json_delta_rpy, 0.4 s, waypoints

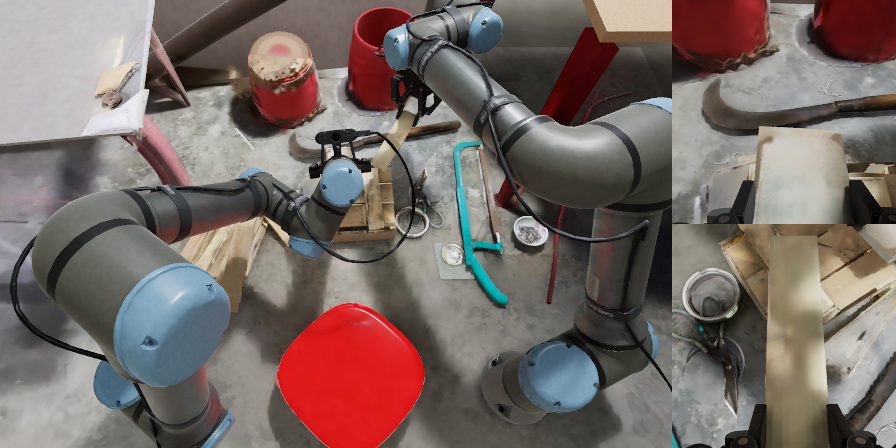R 626 -169 192, -32 19 -93, 50 87 1, 43. L 502 4 166, 69 1 -72, 8 -99 7, 65. Camera -96 3 999, 46 1 -89, 1 -100 -1

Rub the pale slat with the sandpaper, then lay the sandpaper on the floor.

{"right": {"position": {"x": -0.1, "y": 0.0, "z": -0.1}, "grip": 0.04}, "left": {"position": {"x": 46.6, "y": 128.2, "z": -64.1}, "rotation": {"roll": 1.1, "pitch": 5.0, "yaw": 31.8}, "grip": 0.29}}
